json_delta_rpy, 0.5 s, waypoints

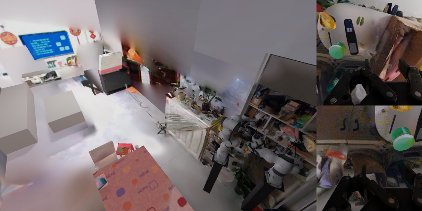R 290 -54 153, 53 -24 -81, 41 91 0, 75. L 345 177 219, 13 -4 -99, 27 96 0, 64. Camera -1488 495 1805, 70 38 -61, 48 -88 0

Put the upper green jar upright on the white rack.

{"done": true}
